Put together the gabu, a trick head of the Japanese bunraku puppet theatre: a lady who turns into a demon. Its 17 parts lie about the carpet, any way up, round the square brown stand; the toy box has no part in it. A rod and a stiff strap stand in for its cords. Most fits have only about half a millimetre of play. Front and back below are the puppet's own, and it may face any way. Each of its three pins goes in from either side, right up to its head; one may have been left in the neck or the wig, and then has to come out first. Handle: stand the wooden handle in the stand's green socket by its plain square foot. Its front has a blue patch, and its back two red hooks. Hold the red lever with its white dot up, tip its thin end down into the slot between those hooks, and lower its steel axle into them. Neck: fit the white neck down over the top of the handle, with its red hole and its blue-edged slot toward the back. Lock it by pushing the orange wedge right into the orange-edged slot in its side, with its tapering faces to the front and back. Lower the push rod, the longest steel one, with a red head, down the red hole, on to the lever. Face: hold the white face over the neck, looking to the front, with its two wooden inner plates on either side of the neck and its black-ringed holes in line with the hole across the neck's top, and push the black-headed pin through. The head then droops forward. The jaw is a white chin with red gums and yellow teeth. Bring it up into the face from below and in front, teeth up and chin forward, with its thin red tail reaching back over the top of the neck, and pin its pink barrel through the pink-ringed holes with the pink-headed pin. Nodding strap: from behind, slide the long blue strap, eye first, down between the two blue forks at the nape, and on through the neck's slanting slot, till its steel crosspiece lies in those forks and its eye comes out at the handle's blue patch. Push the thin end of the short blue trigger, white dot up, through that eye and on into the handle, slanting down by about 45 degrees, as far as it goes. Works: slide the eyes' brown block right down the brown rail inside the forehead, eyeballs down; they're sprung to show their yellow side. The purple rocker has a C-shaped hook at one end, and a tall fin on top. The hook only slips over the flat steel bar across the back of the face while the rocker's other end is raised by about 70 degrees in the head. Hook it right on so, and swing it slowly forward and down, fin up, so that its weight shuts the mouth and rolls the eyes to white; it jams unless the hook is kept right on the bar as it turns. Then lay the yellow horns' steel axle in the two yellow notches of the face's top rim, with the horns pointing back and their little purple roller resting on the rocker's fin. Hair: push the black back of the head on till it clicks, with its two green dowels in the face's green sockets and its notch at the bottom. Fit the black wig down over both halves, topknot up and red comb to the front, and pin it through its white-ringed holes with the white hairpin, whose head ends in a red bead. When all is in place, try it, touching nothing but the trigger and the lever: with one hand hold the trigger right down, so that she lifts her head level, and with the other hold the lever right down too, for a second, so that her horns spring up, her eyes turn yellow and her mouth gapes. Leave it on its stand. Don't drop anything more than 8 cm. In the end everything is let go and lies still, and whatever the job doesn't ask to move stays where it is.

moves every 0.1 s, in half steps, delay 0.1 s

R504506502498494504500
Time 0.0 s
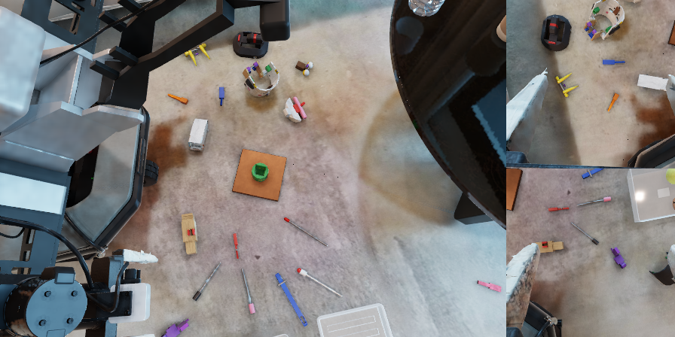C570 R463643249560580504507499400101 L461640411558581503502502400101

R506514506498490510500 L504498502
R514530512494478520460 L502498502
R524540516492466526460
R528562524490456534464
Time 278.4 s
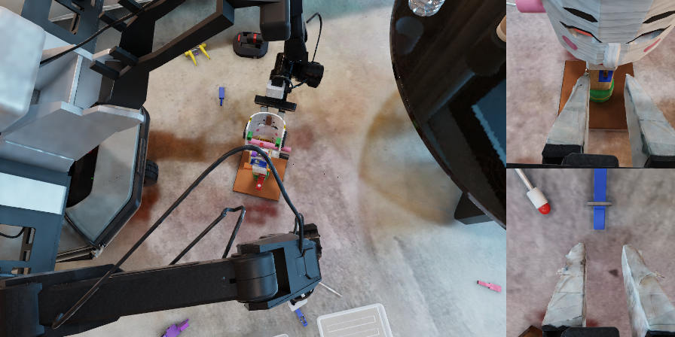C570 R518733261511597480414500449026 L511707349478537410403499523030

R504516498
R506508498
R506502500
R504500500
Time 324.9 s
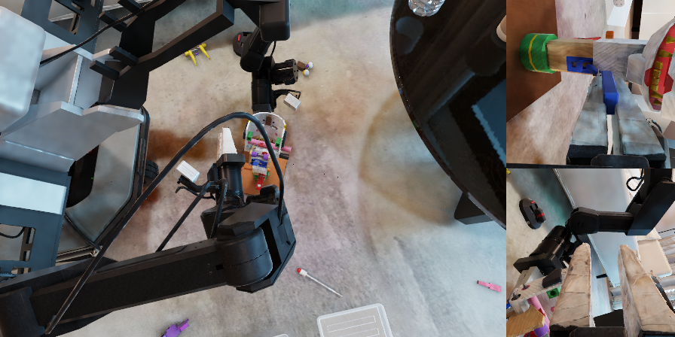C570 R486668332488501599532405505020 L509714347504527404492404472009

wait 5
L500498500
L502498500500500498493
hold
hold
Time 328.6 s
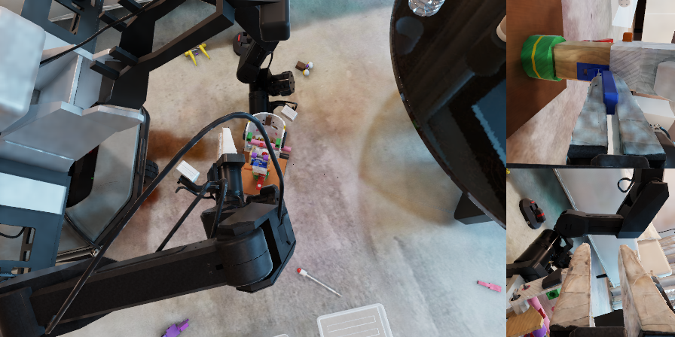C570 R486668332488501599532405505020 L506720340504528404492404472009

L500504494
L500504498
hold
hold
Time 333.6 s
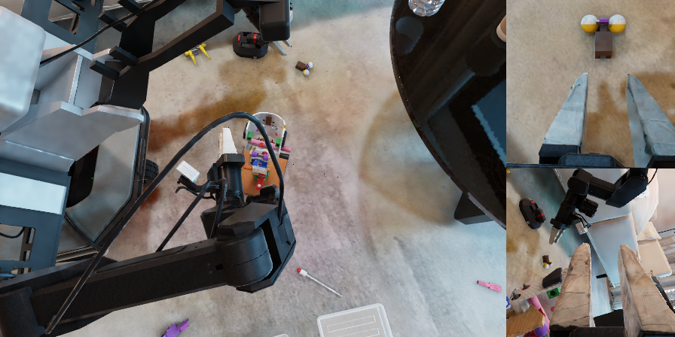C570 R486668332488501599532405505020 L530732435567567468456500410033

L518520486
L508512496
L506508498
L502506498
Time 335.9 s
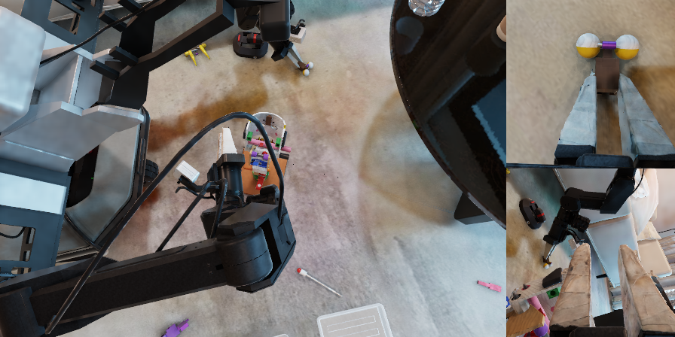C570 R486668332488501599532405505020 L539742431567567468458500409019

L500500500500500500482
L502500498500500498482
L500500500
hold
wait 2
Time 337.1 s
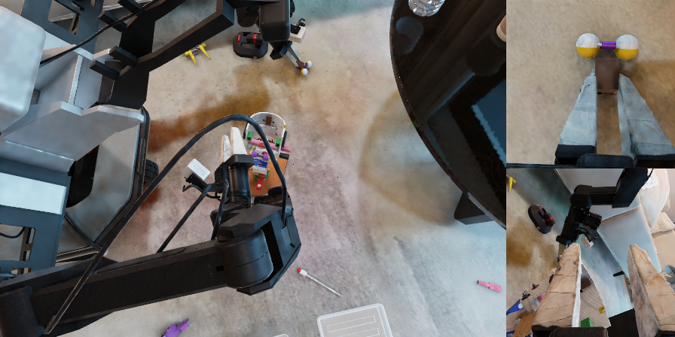C570 R493669332488501599554416507054 L539737427562573473456504410019

R584528499491504562516 L501426376536526536490
R584522497491504564506 L479418372534532540490
R582520495491504564500 L463414378532536538490
R576516495491504564500 L449412393528538538490
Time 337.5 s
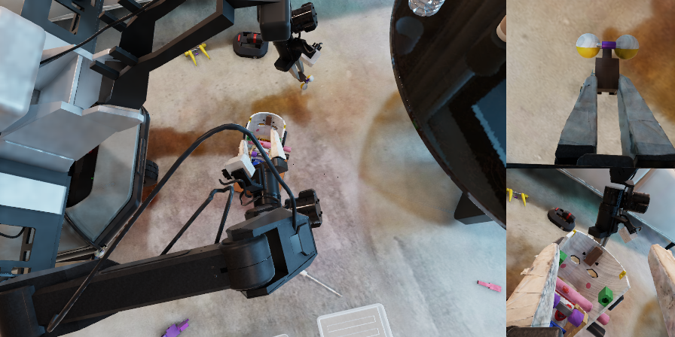C570 R508674332490503599588453510070 L535723405536593487435514425019

R572516493489504564500 L447408395524540536490
R564514489491504564500 L447404403522544532490
R560510487491504566500 L449400407520546530490
R552510485489504566500 L455392412520548526490
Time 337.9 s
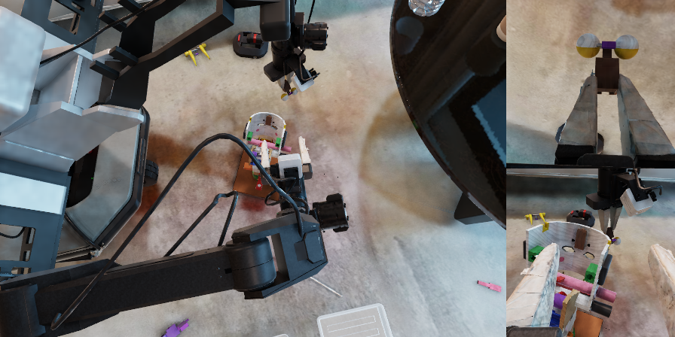C570 R520676330490505599600503510070 L521706387507600499413506451019

R546508485489504564500 L461388412518550522490
R538506484491504558500 L467386412516552516490
R532506484493502552500 L473386414516554512490
R522506488492502540500 L481386414514552504490
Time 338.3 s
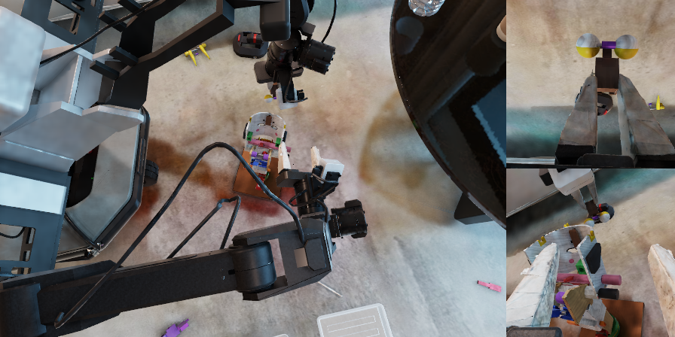C570 R528677327489508599588546506070 L513684372496599516401498487019

R516506492494502528500 L491388412510552498490
R508504494496502518500 L493412418506544494490
R506504496498502512500 L495434424504536492490
R502504498498500508500 L493484448502520496490
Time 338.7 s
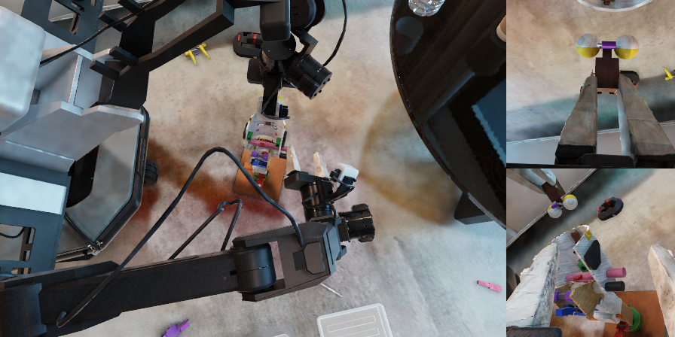C570 R530677325489509599580559503070 L512665357506597523402502519019

L494524466498508500490
L496534490
L498526498
L500516500
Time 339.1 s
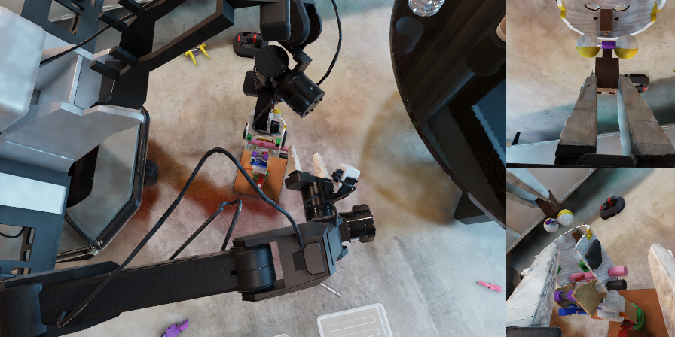C570 R530677325489509599579561503070 L511669352507597522403502522019

L500510502
L500506502
L500502504
L502502504
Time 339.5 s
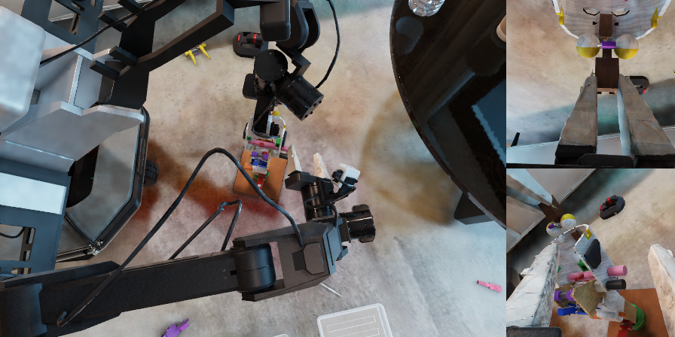C570 R530677325489509599579561503070 L511670352507597522402502522019

L502502504
hold
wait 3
L502510498
L502520494
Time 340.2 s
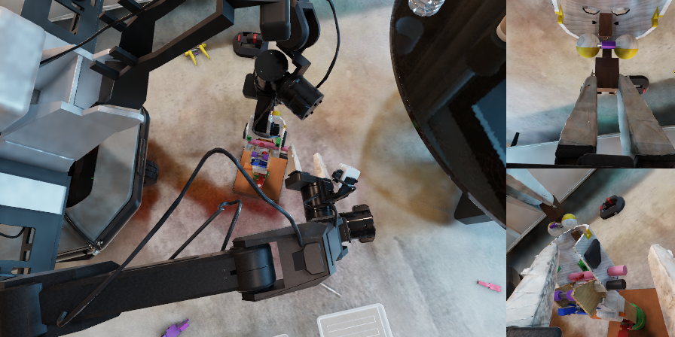C570 R530677325489509599579561503070 L511671352507597522402502522019

L500526494
L496530492
L496526496
L496520498
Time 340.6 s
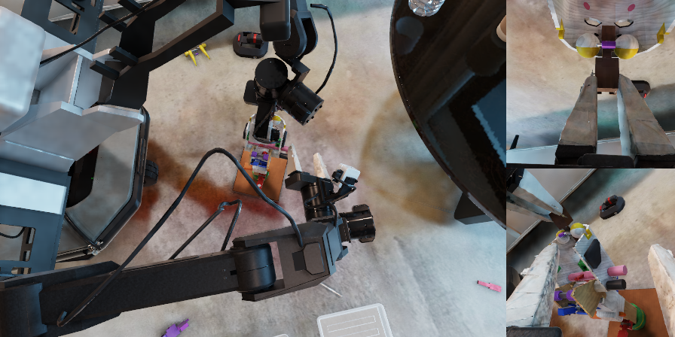C570 R530677325489509599579561503070 L511676351507597522402503522019

L498514500
L500508500
L500504500
hold
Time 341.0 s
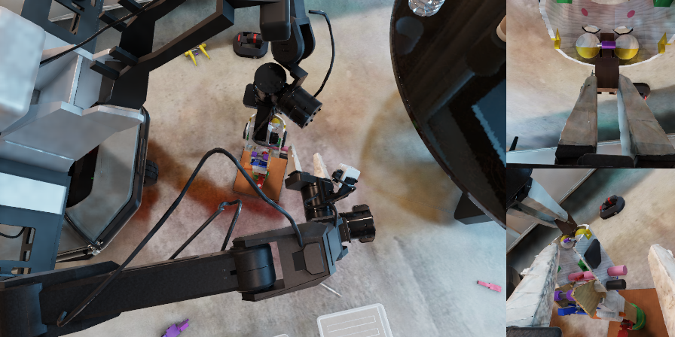C570 R530677325489509599579561503070 L511678351507597522402502521019

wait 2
L500502498
L502504498
L500506498
L500506498
L500506498
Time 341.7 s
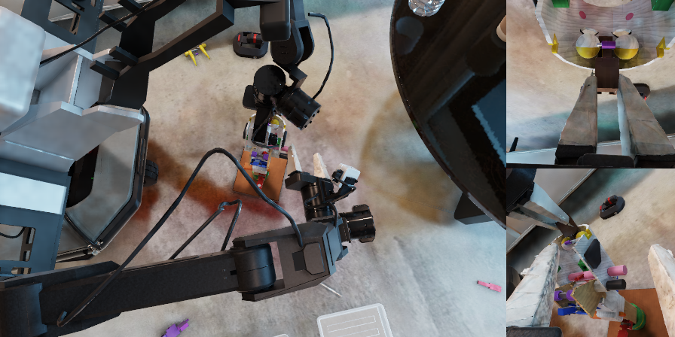C570 R530677325489509599579561503070 L511679351507597522402502522019

L500508498
L500510498
L500510498
L500506498
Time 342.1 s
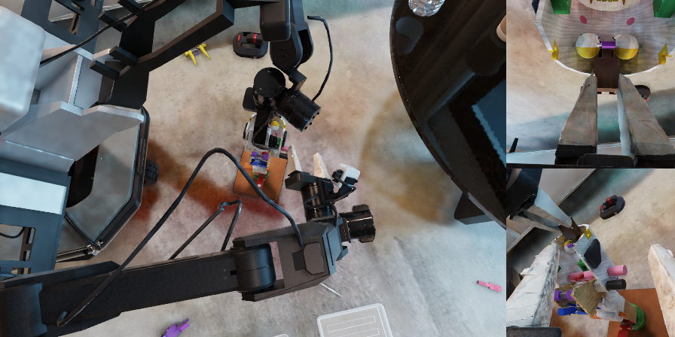C570 R530677325489509599579561503070 L511681350507597522402502522019

hold
hold
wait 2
L500506498
L498512496
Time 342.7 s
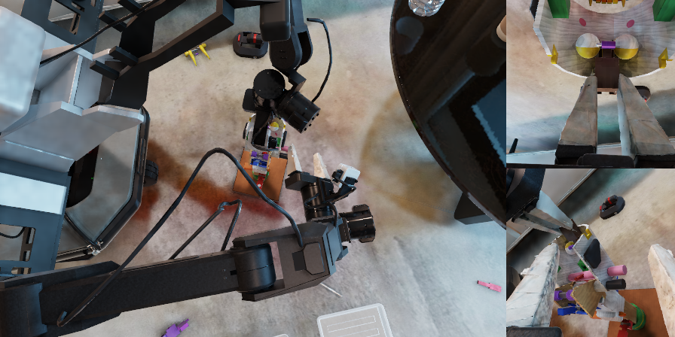C570 R530677325489509599579561503070 L510681350507597522402502522019

L498518496
L500518496
L500514498500502502490
L500512498
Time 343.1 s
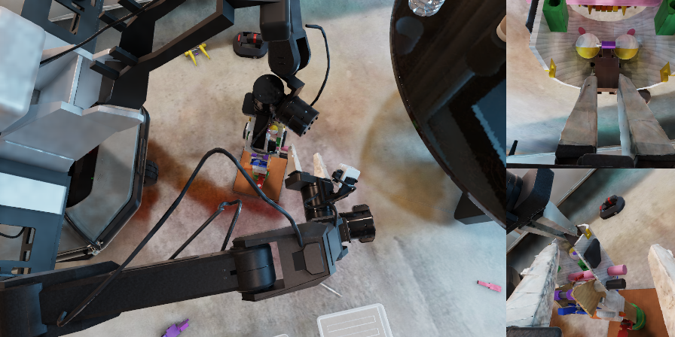C570 R530677325489509599579561503070 L510685349507597522403501523019

L502506498
hold
hold
hold
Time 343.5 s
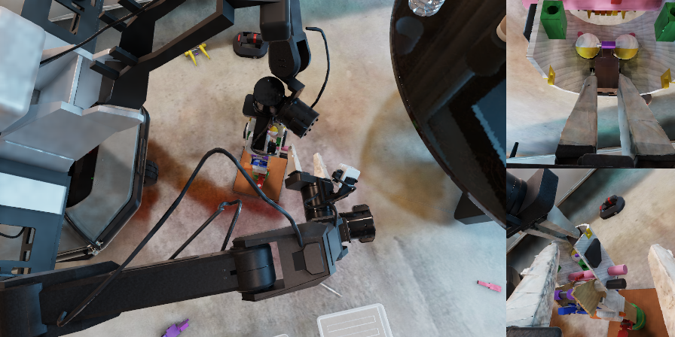C570 R530677325489509599579561503070 L510685349506597522403501523019

hold
L500500500
L500498500
L500498500498500500514
L500498500498500500507
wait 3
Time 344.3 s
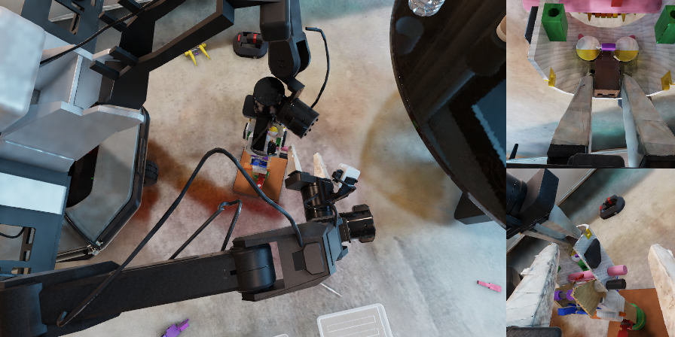C570 R530678325489509599579561503070 L510685349506597522403501523026

hold
L500482498
L502466494502498498500
L500456488
L500452482
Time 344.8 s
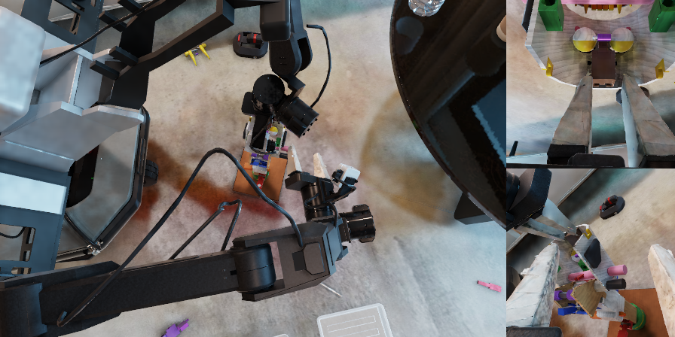C570 R530677325489509599579561503070 L510681348506597523403501522026

L500470488
L502488492
L502496498
hold
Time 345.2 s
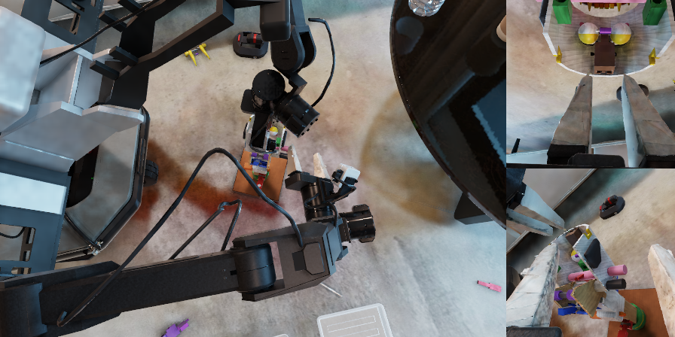C570 R530678325489509599579561503070 L510677347506597522403501523026

hold
R500506490496502508500
R498510478492504514500
R494524456484510528460
R491534440478514542460
R483542422473518550469
